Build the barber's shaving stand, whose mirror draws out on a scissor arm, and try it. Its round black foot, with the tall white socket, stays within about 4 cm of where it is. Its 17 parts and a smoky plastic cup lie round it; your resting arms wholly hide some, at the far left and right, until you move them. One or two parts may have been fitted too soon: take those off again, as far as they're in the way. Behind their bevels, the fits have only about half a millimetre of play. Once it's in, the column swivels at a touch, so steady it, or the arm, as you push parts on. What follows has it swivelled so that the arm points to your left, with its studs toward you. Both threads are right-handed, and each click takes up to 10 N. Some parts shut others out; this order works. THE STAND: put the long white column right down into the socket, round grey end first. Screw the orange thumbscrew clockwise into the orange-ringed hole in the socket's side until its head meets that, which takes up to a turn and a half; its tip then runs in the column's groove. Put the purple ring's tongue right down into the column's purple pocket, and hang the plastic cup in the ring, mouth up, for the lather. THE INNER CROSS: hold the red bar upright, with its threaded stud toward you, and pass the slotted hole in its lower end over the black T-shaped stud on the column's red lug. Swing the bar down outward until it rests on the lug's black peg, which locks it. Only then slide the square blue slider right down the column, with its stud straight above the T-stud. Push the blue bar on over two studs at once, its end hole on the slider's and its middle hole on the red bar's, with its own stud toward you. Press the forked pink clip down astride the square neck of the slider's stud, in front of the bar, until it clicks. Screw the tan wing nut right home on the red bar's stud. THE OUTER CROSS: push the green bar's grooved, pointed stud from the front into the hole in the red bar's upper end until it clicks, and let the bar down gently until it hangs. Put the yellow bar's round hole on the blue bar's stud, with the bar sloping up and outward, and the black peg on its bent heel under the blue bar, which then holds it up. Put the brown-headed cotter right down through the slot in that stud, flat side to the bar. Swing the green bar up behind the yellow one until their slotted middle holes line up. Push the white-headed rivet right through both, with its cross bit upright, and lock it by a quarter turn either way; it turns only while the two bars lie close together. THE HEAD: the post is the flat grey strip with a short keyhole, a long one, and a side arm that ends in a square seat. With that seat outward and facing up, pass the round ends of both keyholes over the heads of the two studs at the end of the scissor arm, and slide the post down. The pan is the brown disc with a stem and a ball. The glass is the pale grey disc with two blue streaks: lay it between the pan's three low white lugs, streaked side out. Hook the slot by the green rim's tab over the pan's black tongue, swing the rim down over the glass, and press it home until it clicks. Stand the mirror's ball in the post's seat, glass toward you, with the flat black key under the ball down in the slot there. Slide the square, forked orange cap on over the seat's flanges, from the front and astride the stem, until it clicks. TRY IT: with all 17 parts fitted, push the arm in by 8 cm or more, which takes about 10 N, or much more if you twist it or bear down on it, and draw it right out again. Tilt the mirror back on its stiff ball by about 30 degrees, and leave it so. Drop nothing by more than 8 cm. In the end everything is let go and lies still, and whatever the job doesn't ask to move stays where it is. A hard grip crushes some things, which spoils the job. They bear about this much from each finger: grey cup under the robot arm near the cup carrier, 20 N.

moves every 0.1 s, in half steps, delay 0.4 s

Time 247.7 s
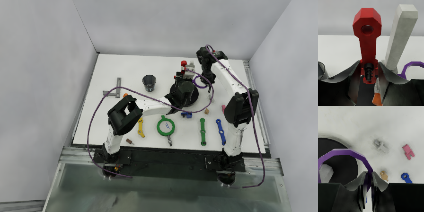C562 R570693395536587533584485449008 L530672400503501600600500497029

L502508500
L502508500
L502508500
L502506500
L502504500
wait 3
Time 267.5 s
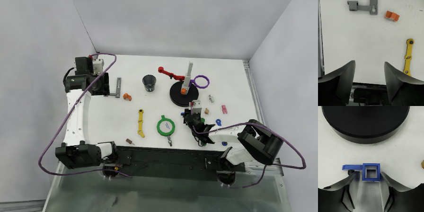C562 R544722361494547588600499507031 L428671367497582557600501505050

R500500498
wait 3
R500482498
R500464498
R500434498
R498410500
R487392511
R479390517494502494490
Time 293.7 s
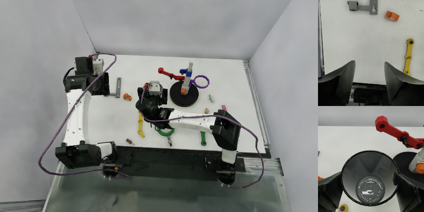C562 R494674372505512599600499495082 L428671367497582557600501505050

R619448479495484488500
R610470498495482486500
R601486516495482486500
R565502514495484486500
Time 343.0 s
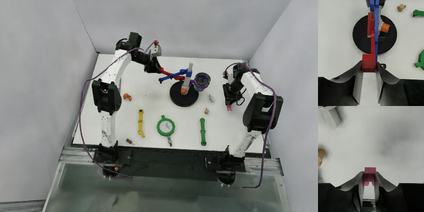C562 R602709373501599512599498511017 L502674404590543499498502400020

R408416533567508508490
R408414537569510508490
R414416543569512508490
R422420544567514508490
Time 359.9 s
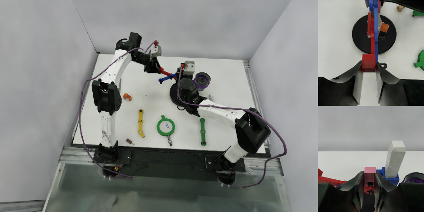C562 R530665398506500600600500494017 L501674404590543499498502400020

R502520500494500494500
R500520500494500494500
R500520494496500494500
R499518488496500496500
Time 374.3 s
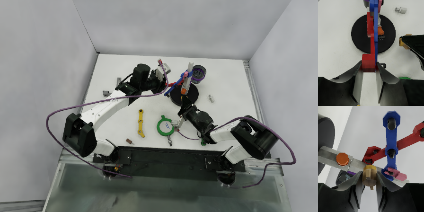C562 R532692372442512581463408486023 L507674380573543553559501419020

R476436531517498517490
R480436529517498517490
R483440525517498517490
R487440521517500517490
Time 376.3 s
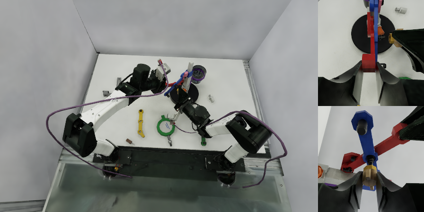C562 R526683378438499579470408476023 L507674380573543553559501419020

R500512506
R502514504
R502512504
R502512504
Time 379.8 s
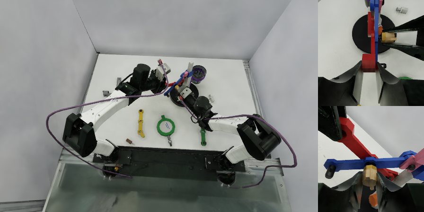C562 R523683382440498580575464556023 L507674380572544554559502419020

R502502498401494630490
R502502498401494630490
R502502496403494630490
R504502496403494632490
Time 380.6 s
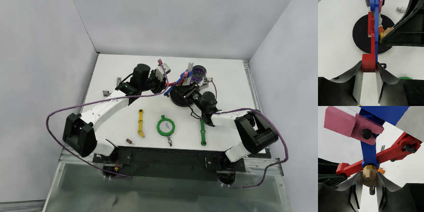C562 R522682383440499580530592524023 L507674380572544554559502420020

R506502494478502529490 L504500498
R506502494489502515490 L504500498
R506502494494502506490
R506502494
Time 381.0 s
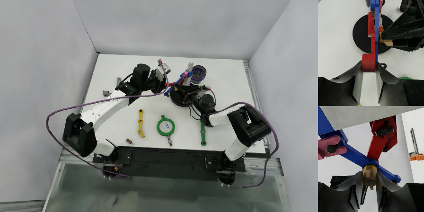C562 R522682383440498580480597486023 L507674380572544554559502420020

R506502494
R504502494
R504502496
R504502496
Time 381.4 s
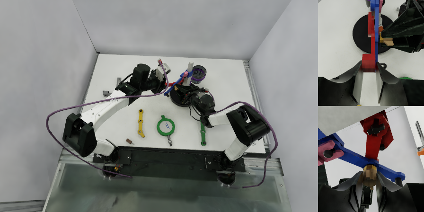C562 R522682383439499579468592477023 L507674380572544554559502420020

R504502496
R504502496
R502502496
R498500498500500500490
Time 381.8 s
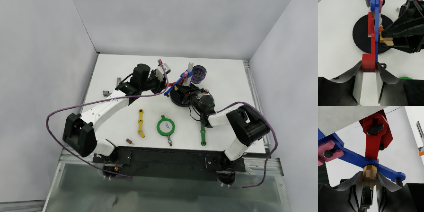C562 R522682383440499580467591477023 L507674380572544554559502419020

R498500498500500500540
R500500498500500500540
R500500498500500498536
R496506496
R494510494498496494500
R494510494498496494500
R496510496498496496500
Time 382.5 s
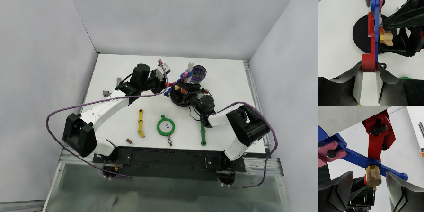C562 R522681383442497581465591478060 L507674380572544554559502419020

R494510494503496488500
R494508494511498481500
R494508494517500475500
R496504496520500471500
R498502496543502442500
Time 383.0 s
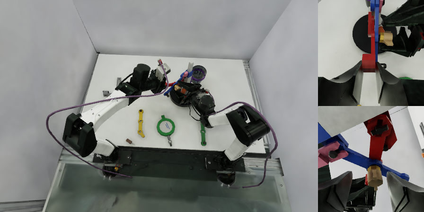C562 R523681384442497581465591478061 L507674380572544554559502419020

R498500498563504412500
R498496496582504387500
R498496500593506373500
R496498504597506366500
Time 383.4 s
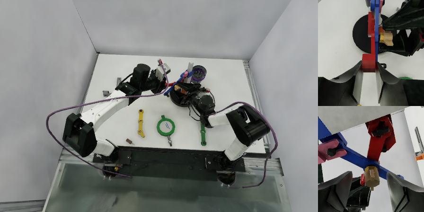C562 R522682383442498581474595484061 L507674380572544554559502419020

R496500508598506362500
R495496510600506360500
R497490512602508360500
R501488516604510360500
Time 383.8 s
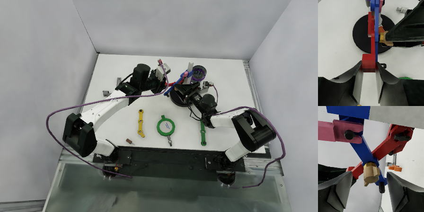C562 R523683382442498581521596518061 L507674380572544554559502419020

R503486518604510362500
R505484520604512362500
R507478520607512364500
R507474520607510364500
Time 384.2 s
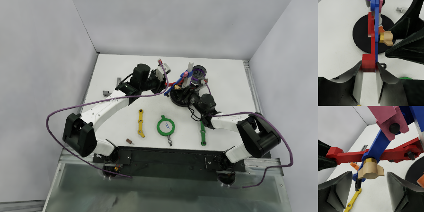C562 R522685381439499580569550553061 L507674380572544554559502419020

R507474520607510364500
R507478518607510366500
R503482516607510366500
R503488512579508401500
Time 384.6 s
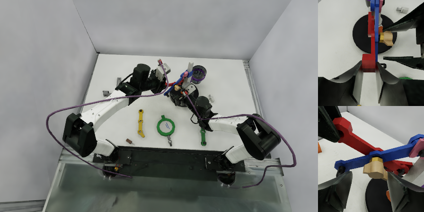C562 R521686381439501579576473559061 L507674380572544554559502419020

R504488508551508437500
R504490506528506468500
R502492504515504485500
R498496502510502493500
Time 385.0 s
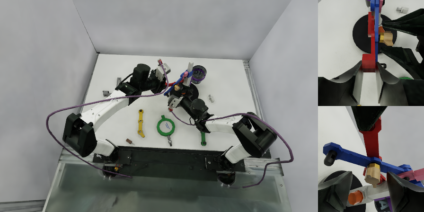C562 R522684382440501580539413530061 L507674380572544554559502419020

hold
R496504500
R498506500
hold
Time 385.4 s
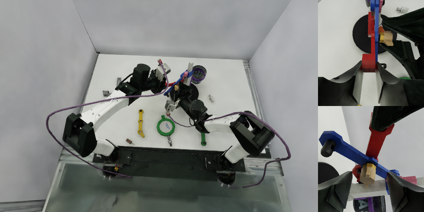C562 R523682383441500581521403515061 L507674380572544554559502419020

hold
hold
R500504500
R500504500
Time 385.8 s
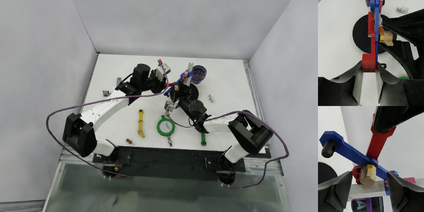C562 R523682383441499581520403513061 L507674380572544554559502419020

R500504500498500500460
R500504500498500500460
R500504500498500500460
R500500500498500500476
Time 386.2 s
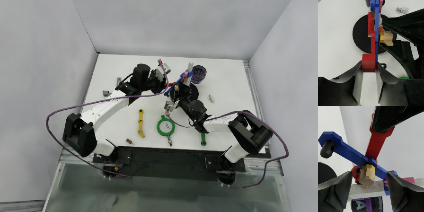C562 R523682383442498581520403512061 L507674380572544554559502419020

R500496500500500502478
R500496500500500502478
R500498500500500502478
hold
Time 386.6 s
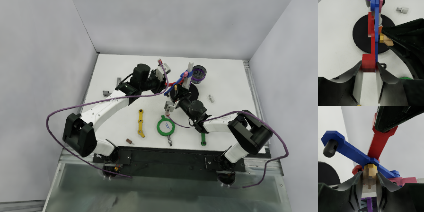C562 R523683383441499581520403513022 L507674380572544554559502419020

hold
hold
hold
hold
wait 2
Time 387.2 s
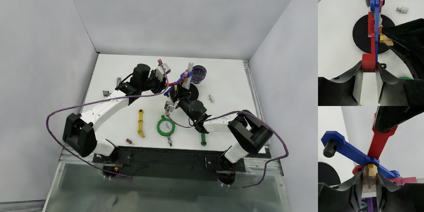C562 R523683383441499581520403513022 L507674380572544554559502419020

R498498500491500513490
R498496500481498525490
R498496500461496552490
R496496500444494573490
R496498500433492590490
R494498500425492598490
R494496500422490603490
R494496500420490603490
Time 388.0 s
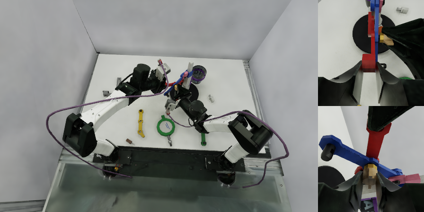C562 R523683383442498581533408521022 L507674380572544554559502419020

R496496500425490594490
R496496498431490588490
R496496498436492580490
R496496500438492578490
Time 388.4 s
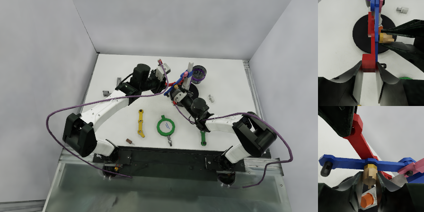C562 R522683383442497582568443546022 L507674380572544554559502419020

R496496500440492575490
R496496500440492573490
R496496498442492573490
R496496500442490573490
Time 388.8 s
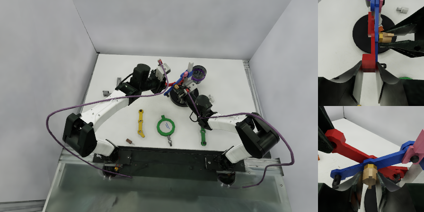C562 R522683383442497581581492558022 L507674380572544554559502419020

R496496500444490573490
R496496500444490575490
R496496500444492575490
R498496500444492575490
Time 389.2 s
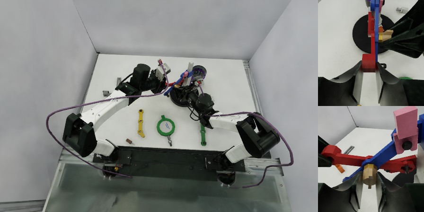C562 R521683383443497582576536554022 L507674380572544554559502419020

R498496500444492577490
R500500500500500500490
R500500500500500500490
R500500500507500490490
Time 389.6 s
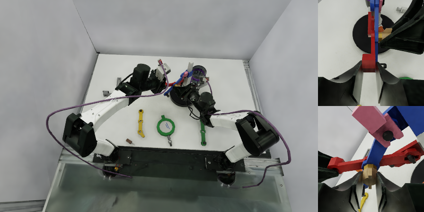C562 R521683383442498582557570542022 L507674380572544554559503419020

R502500502504500494490
R502500502504500494490
R502500502504500494528 L502502498
R502500502504500494528 L500502500500500500490
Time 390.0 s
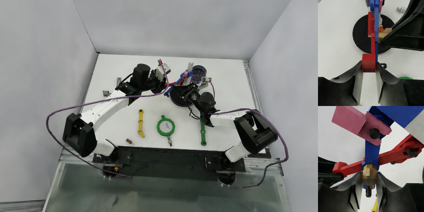C562 R521683383442498581546582535023 L507674380572544554559503419020

R513502485504500494526 L500502500500500500522
R524502471502500494500 L500504500500500500522
R539504448500500494500 L496500496500500500520
R551498437498498492500 L495478490504502496500
R547504449491498486500 L493448486509504489500
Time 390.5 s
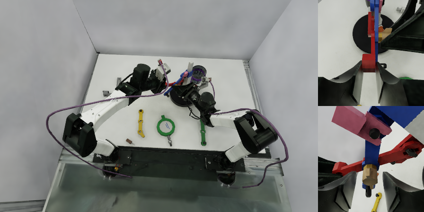C562 R521683383442498581546581535048 L507674380572544554559503419020

R542518466483496479500 L489436485511506487500
R533540476472492471500 L474418471509504483511
R529560476464490464500 L462404460509502479511
R529558476462488462500 L472400462498496472508
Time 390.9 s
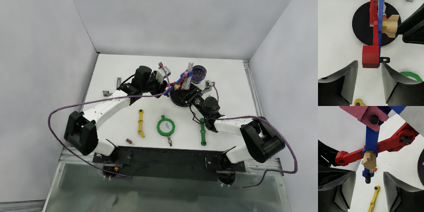C562 R526682376442499582548581535050 L505681380568551553561502421040

R527544476464488464500 L488406469488492465500
R529536476464486464500 L505418480476488459500
R531538472462486462500 L513420489469482454500
R534542470458486460500 L518408497471480452500
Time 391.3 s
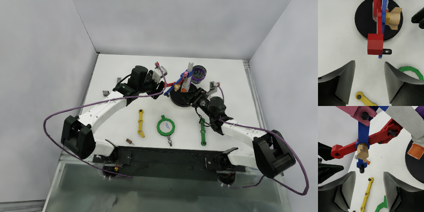C562 R532685372443513581556578527050 L499678377566552555563502422051

R536544464456486460500 L522406499471480450500
R540544460456486458500 L522412499469478450500
R544548458454486459500 L522418499469478450500
R546552455450486457500 L520420499469478448500
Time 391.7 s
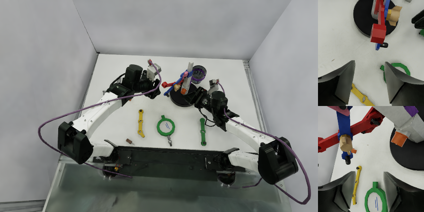C562 R537690371444534575567572518050 L496675375565553554570486430051

R550556455448486457500 L520420499469476448500
R551556453448486457500 L520420501469476448500
R553552451448486457500 L522420501469476448500
R555548451449488455500 L522424503469476448500
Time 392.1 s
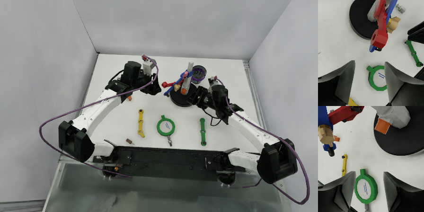C562 R542693368449556566579561509050 L496673375565554553575465445051

R557544451449488455500 L520428503469476448500
R561542451449490455500 L520430503471476448500
R563540450449490453500 L520434503471476450500
R563538450449492453500 L520444501471476450500
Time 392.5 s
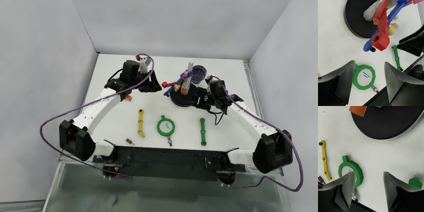C562 R547700364458577548589546502050 L496673375564556553576445466051

R561534451452492457500 L520452501473478451500
R552522455462494466500 L518456501482484459500
R546516457466494470500 L516454503486488461500
R540508462470494474500 L518448505492490462500
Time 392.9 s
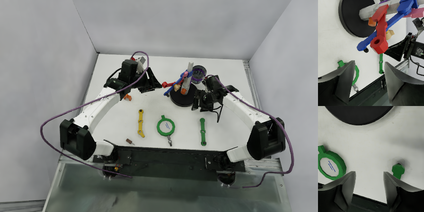C562 R553706360473592529596528499050 L496672376564556552570430489051

R536506468473494475500 L516450505494490464500
R532506470473496477500 L516452505494492466500
R528504470475496479500 L516448505498494470500
R521496475481496485500 L516450505496492468500
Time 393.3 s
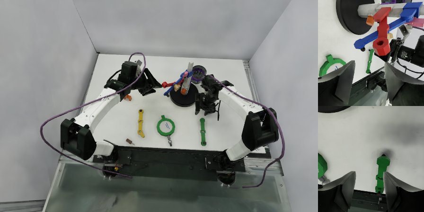C562 R559711357488598513599513499050 L497674376564557551563422508051

R517492477485498489500 L516456505492490464500
R513490479488498493500 L514462505488488463500
R511490481490498495500 L514454505494492466500
R509490481490498495500 L514444507502496472500
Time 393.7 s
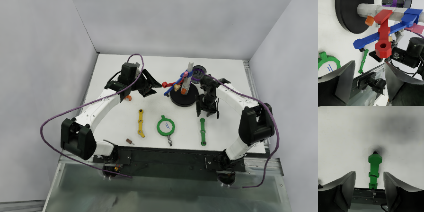C562 R562713356496600505600504500050 L497675376564557551557420518051

R509492483490500497500 L516438505509502475500
R507494484492500496500 L516440503511504479500
R505498486492500496500 L514442503513504479500
R503500490 L514442503513504481500
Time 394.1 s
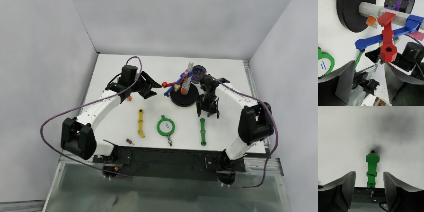C562 R563713355498600504600502500050 L497678376564558550549419531051

L512446503513504483500
L508454502511504487500
L504462500510502491500
R498500504 L502472500508502496500
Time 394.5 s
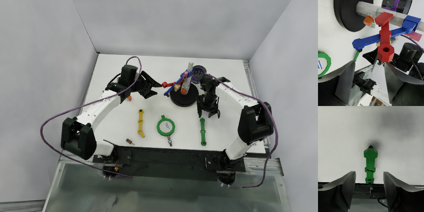C562 R564712353499600500600501501050 L497677377566556550546417532051

R498500504 L500482500506500498500
R498500504 L500492502
L500496504
hold
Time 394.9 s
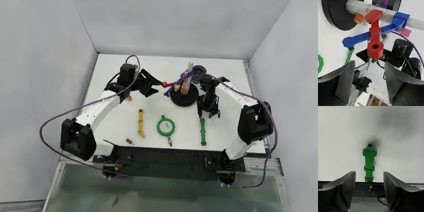C562 R564712352500600499600500501050 L499672377570550551542414528051

hold
R498522502502502502500
R496538504
R496548500502504502500
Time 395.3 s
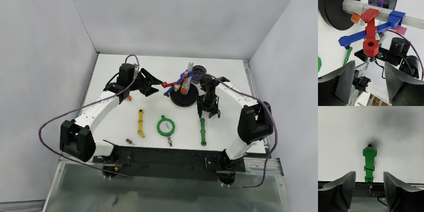C562 R564712353500600499600500501050 L499671377571548552541413527051

R498554494
R499550490 L498504500
R500542494 L498506500
R500536494 L498506500
R500534492 L498506500
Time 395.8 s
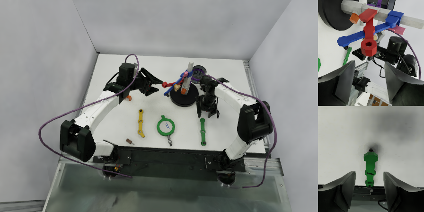C562 R564715354499600500600501501050 L499670377571548552540412526051

R501534488 L498506500
R501534486 L500506500
R501534486496504500500 L500504500
R501528488 L500504498
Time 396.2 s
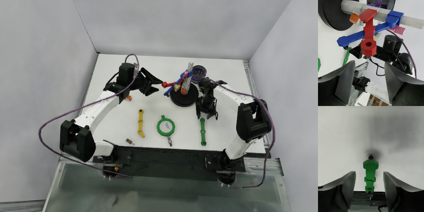C562 R563719354499600501600501501050 L499670377571548552540412526051

R501524486 L500504498
R503518486 L500504498
R503516484496504500500
R503516484496504500500
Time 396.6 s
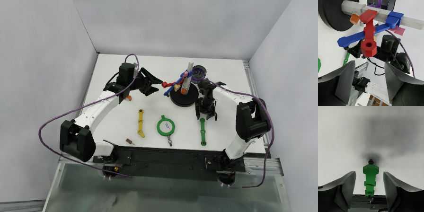C562 R563722355499600501600501501050 L499670377570548552541412526051

R501516482
R501512484
R500506492
hold
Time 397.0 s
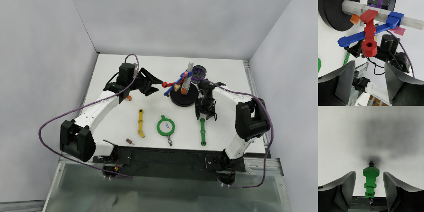C562 R563723355499600502600501501050 L499670377570548552541413526051

hold
hold
hold
hold
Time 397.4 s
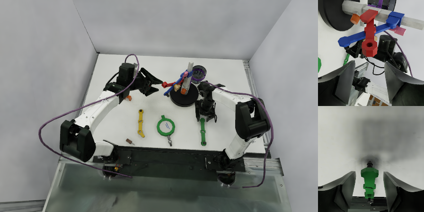C562 R564725353500600500600500499050 L499670377570548552541413526051

hold
R500498498500500500460
R500498498500500500460
R500498500500500500460
R500498500500500500472
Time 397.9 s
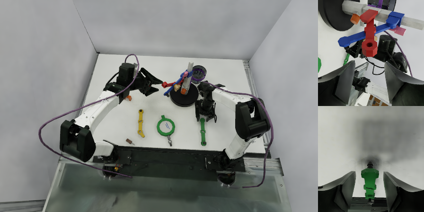C562 R564725353500600500600500499050 L499670377570548552541413526051

R500498500500500500472
R500498500500500500472
hold
hold
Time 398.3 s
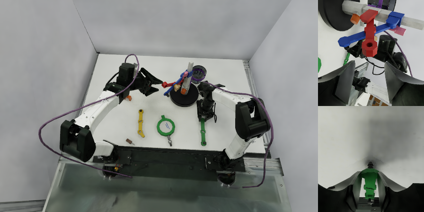C562 R564725353500600500600500499028 L499670377570548552541413526051

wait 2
L511510509
L519514517
L523518521
L525514525
L525502523
L523494523506498498500
L517488519508498498500
L517488521508498498500
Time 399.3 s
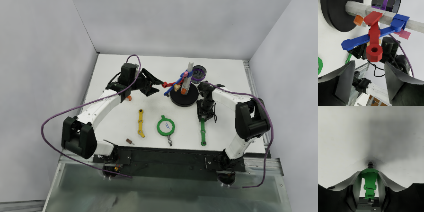C562 R564725353500600500600500499028 L500674379570551551542414529051

L519488521508498498500
L521492523506500498500
L521494521
L515490517506500498500
